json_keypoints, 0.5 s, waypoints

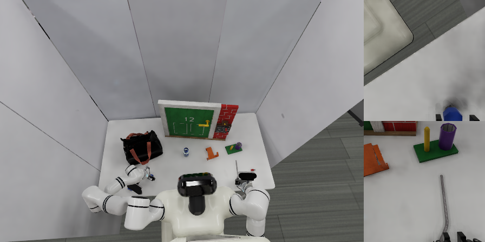R 189 -321 45, 50 -4 -87, -7 -100 0, 16. L 249 269 45, 17 -11 -98, 57 82 0, 44. Camera -85 50 1371, 49 -1 -87, -6 -100 -2
{"right": {"points": [129.0, -316.5, 148.7, 190.0, -303.2, 44.7, 187.5, -338.8, 44.8]}, "left": {"points": [229.3, 281.9, 163.0, 267.7, 295.2, 45.6, 231.2, 242.1, 45.3]}}

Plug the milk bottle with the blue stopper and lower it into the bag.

{"right": {"points": [128.9, -316.7, 148.5, 189.9, -303.3, 44.6, 187.4, -339.1, 44.6]}, "left": {"points": [231.4, 279.8, 146.8, 269.8, 292.9, 29.4, 233.4, 239.8, 29.2]}}
